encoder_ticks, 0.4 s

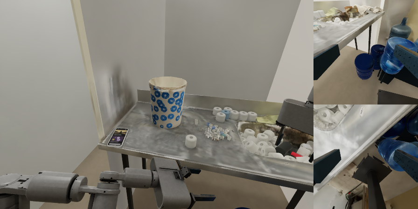R joints 7 51 28 -49 72 118 64, 499 -514 268, -1 0 -100, -83 -56 1, 94. L joints 19 88 5 -90 -32 19 -41, 405 -157 197, 20 -92 -34, -98 -22 -1, 94. Torso joints 170. Base. Camera 51 -3 666, 90 2 -43, 2 -100 0
2127,2632,2362,1488,2866,3389,2772,94,2269,3048,2106,1023,1683,2262,1583,94,170,0,0,2048

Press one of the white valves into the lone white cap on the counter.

2127,2632,2363,1488,2866,3389,2772,94,2269,3048,2106,1023,1683,2262,1584,94,170,21,-2,2058
